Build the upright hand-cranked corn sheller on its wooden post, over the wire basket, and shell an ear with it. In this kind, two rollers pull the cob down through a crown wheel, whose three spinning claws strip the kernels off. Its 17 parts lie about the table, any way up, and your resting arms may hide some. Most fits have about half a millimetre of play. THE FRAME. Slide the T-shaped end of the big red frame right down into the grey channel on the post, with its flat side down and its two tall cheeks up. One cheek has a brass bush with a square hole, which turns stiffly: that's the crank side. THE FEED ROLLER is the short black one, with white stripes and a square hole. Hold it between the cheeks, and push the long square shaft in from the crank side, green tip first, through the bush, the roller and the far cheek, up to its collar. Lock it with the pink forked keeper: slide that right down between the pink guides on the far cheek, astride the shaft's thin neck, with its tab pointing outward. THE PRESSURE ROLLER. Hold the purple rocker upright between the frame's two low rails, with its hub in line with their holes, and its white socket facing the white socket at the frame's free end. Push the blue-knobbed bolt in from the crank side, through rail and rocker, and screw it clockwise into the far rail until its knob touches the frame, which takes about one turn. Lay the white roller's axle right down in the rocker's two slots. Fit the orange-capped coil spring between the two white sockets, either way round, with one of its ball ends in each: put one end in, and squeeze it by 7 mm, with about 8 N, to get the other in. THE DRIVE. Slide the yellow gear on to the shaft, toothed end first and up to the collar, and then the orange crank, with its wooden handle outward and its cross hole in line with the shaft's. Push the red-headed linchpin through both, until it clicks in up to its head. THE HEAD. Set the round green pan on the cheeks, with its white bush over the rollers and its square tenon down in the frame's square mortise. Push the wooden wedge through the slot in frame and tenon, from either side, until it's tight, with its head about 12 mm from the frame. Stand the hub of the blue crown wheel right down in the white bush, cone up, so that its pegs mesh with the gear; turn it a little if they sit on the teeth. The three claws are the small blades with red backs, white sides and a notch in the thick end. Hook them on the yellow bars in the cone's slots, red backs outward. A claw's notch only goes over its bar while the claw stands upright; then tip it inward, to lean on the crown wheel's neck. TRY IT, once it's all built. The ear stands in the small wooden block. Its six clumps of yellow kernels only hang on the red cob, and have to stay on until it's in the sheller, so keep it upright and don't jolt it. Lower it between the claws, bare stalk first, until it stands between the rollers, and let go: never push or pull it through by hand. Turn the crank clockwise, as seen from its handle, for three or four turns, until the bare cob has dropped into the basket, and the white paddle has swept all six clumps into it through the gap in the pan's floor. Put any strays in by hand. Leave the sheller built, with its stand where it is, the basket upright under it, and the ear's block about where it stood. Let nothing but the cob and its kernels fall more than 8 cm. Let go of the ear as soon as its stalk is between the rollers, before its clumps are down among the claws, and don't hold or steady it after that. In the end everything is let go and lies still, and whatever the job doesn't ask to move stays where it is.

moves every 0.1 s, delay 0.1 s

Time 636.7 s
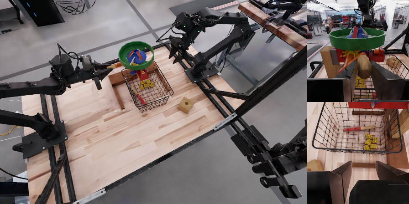C560 R525641399448581474453498588036 L451630375590509543543503410019

L503511493
L502511496
L502512497
L501514498
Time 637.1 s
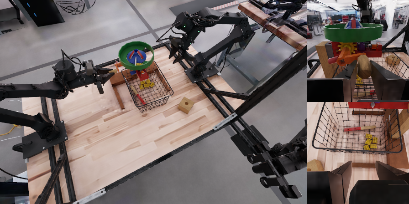C560 R525641399448581474453498588036 L452635373590509543543503410019

L500513500
L499513502
L499512503
L498511505
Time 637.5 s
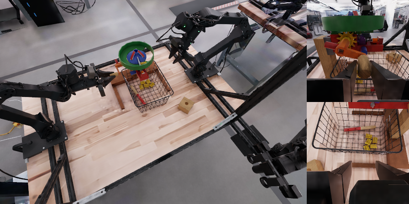C560 R525641399448581474453498588036 L452640373590509543543503410019

L497510506
L496510508
L496510509
L495509509
